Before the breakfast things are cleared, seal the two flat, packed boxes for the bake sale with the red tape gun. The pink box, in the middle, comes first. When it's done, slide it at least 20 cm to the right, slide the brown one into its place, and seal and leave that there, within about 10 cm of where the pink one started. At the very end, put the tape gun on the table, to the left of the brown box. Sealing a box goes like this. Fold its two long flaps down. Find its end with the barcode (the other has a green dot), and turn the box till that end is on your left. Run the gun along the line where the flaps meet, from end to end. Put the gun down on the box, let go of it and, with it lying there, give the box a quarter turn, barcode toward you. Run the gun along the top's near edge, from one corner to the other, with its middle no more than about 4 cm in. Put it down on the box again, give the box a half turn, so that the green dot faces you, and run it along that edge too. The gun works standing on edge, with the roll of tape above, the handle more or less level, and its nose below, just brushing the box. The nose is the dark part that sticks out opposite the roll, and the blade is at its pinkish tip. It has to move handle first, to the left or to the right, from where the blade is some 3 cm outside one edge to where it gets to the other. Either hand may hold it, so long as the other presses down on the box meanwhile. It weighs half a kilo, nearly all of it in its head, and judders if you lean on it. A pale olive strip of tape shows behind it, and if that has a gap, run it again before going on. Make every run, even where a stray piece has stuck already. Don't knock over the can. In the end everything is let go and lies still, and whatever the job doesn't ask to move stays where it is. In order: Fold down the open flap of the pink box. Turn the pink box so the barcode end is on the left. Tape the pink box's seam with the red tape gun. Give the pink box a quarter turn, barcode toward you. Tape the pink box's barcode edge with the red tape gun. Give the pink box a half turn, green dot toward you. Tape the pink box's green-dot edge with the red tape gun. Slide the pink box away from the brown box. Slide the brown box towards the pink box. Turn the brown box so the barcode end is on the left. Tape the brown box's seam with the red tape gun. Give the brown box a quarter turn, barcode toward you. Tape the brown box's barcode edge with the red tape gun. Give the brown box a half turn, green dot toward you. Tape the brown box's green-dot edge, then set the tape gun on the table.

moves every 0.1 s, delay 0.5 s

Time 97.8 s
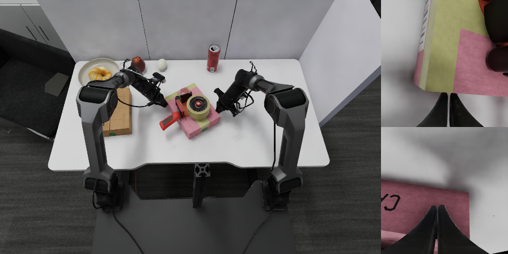C563 R529723384462591486558512419000 L472722396551586494558460429000

R490499485495501502500 L510501502498501496500
R490499486495501503500 L510501502498500496500
R490498485495501503500 L511501502498500495500
R490498484495501503500 L512501502497500495500
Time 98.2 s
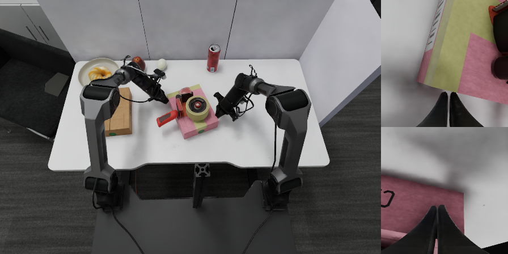C563 R528723379461591484556510418000 L473722400554584493556458428000

R490498486496501503500 L511501501497501495500
R492498489497501502500 L510501498497501496500
R493498492 L509502496497501497500
R493498493 L508502495498501497500
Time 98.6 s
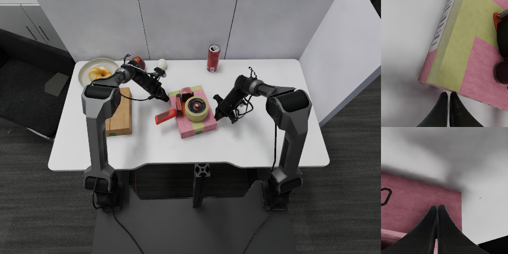C563 R527723376459590482554508416000 L473722403556583493555457428000

R494498494 L508502495498501497500
R494498494 L508502495498501497500
R494498494 L507502495498501498500
R496498496 L506502494
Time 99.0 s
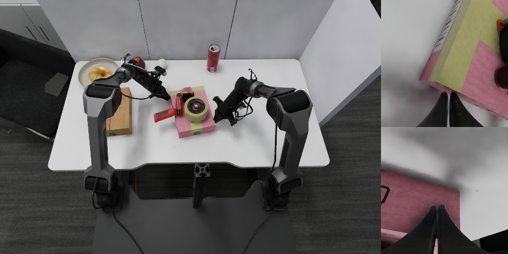C563 R526723373457588481552507415000 L474722405558581493554456428000

R497499497 L505501494
R498499499 L504501495
L503501495
L503501496
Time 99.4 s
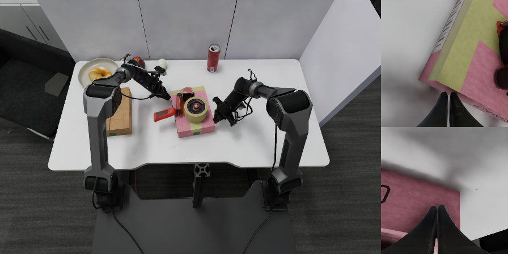C563 R525723373457588481552507415000 L475722405559581493554455429000

L502501496
L501501497
L501500498
hold
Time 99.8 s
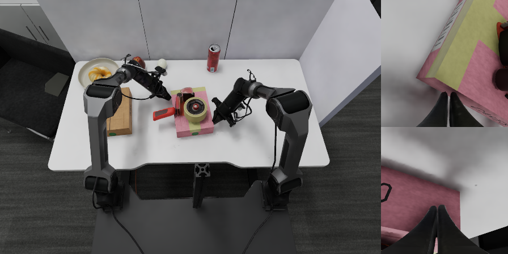C563 R525723372457588480553506415000 L476722405559580493553454429000

hold
hold
hold
R507489502 L497494499
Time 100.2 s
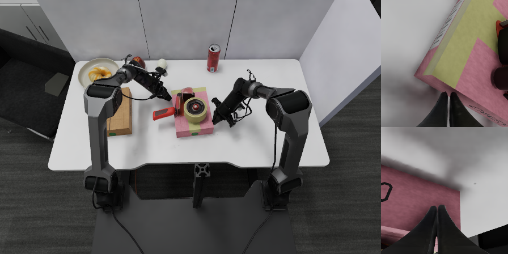C563 R524723371457588479553506415000 L476722404559580492553454429000

R513477503 L494489498
R518465503503496500500 L490483499
R522459502505493499500 L485477502
R521472501504494497500 L485480506502497501500
R517481499507489496500 L480479509504494502500
R512485498510485495500 L476477511506492503500
R508485498513481495500 L478481513507488505500
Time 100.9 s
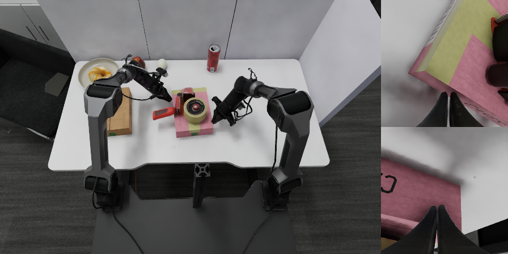C563 R524718371455587479553507415000 L477722402560579489551452429000

R505484498514479495500 L480487516508485506500
R504485498514478495500 L483495518509483507500
R504486498514478495500 L485498519509483507500
R503487499514478494500 L487498518510483507500
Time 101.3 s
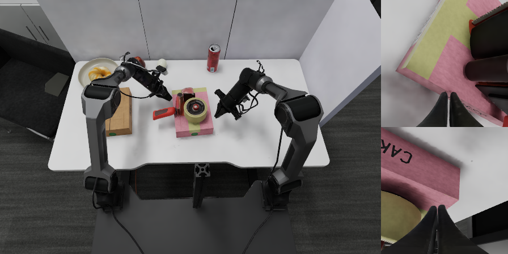C563 R527708372456588481559512420000 L477716400561578488549450429000

R503488499514478494500 L487497518510483506500
R502488501514478494514 L486496518510483506500
R501489502514478494507 L486495519510483506500
R500490503514478494505 L485494518510482505500
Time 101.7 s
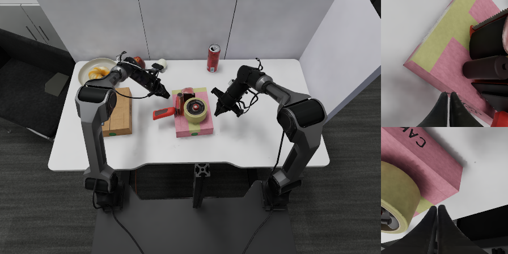C563 R525702371461591485575521437000 L475712400559581497559455433000

R499491503514478494500 L484494518510482505500
R498492504514478494507 L483494518510483504500
R497492505514478493506 L483492518510483504500
R496493507514478493508 L483491517511483504500
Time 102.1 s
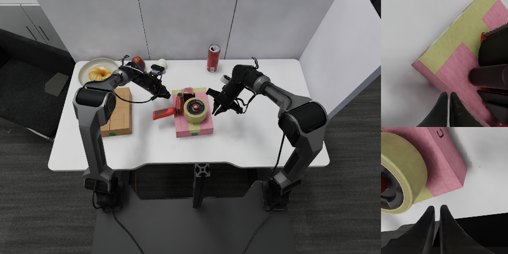C563 R523698370466594490587527460006 L476713401555583509569461439000

R495494508513478493506 L483489517511482503500
R494496508513478493509 L481489517510482502500
R494499508512478492506 L480488517510482502500
R494502508511478492508 L480486516510482501500
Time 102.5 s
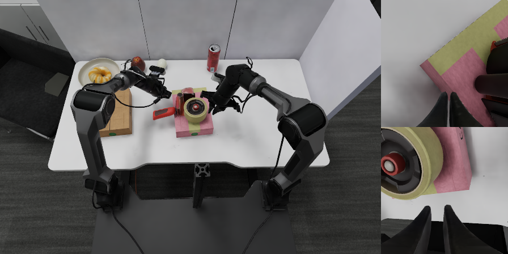C563 R519695369471596495595528486012 L475713402549585520578467448000

R493503509511477492506 L481485516509482500500
R493504509511477492509 L481484516507482499500
R493504509511477491506 L482484517505482498500
R493503510511478491509 L482484516502484497500
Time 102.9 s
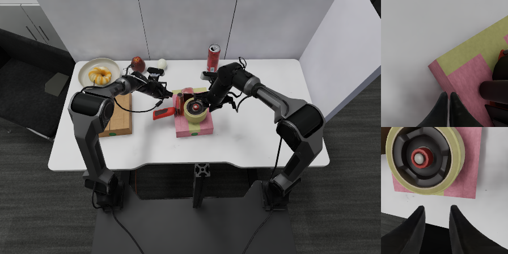C563 R514691370475597501596525512023 L474713402544584531586471458000

R492503510511478491507 L483484516500486497500
R492503510511478491509 L483485516498488496500
R492503510512477491506 L483484517496489496500
R491503511512477491509 L482485517495489497500
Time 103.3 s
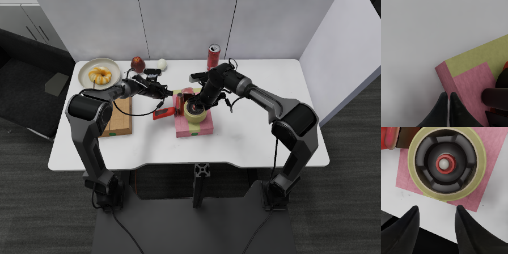C563 R508691370478597505591518538034 L473711402540583540591470471000

R491502511512478491506 L480487517494489498500
R490502512512478491509 L479490516494489498500
R489502512512478491507 L479491516495488498500
R489503512512478491500 L480490516496486498500
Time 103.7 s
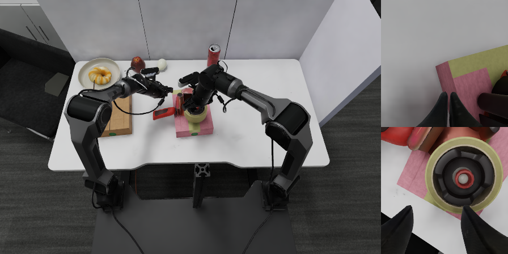C563 R503691371482598510579508561046 L473709402539584539592464484000

R490504512512478490500 L480489516496485499500
R490504512512478490500 L480489516497484499500
R490505513512478490500 L480489517498484499500
R490506513511478490500 L480489517498484499500
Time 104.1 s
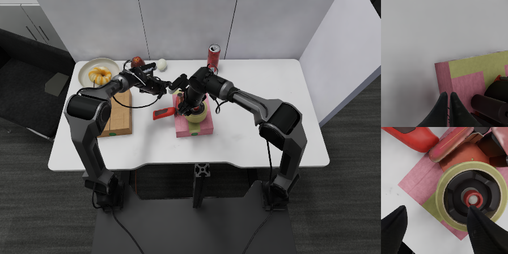C563 R497691371485598516561497579058 L472707403540586532591459495000

R490507513511478490500 L481488517499484499500
R491509513511478490500 L481488517498484499500
R491509514511478491500 L480488517498485499500
R490510514511477491500 L480488517497485499500
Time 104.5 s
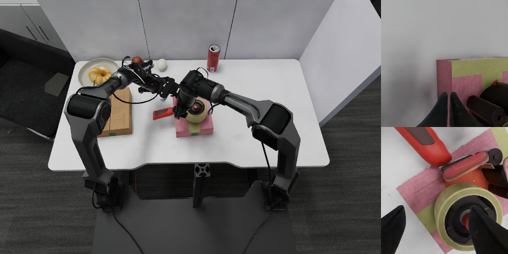C563 R491692372487597522539485591059 L471705403539587529589456510000

R488510515511477491500 L480489516497485499500
R488510514511477491500 L480490516496485500500
R489510514510479491500 L480490516497486500500
R493508514509484494500 L480492515499488501500
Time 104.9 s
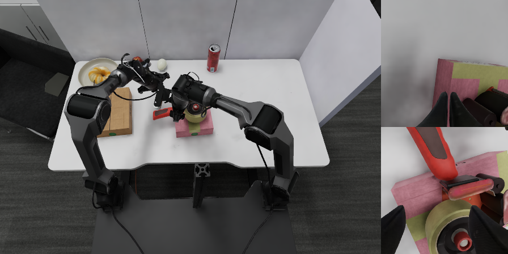C563 R487694372489596526514476596059 L470703404538588527586455525000

R496508514507490496500 L480493515501490501500
R499508515506494497500 L481493516502491501500
R500509514505495497500 L482493516503492502500
R500508514505496498500 L482493516503492502500
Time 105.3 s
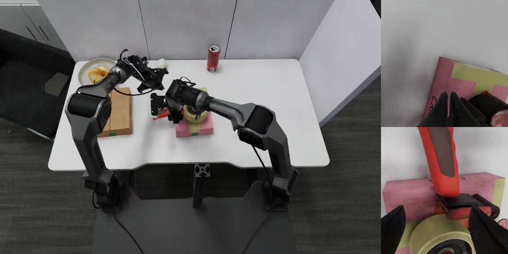C563 R482698373490595530488469594059 L469701404537590523581456539000

R500507514505496498500 L482493516503492502500
R500507515505496499500 L482493516503493501500
R501506514505497499500 L483493516503494501500
R502504513505498499500 L483494515504495502500
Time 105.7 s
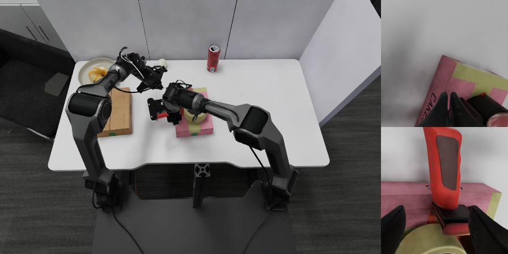C563 R480701374490594532477467591059 L468700404536591521578458547000

R504502512504498498500 L483494515505495502500
R505502511504498498500 L483494516505495502500
R505502511503499498500 L484494516505495502500
R505502511503499498500 L486494514505496501500
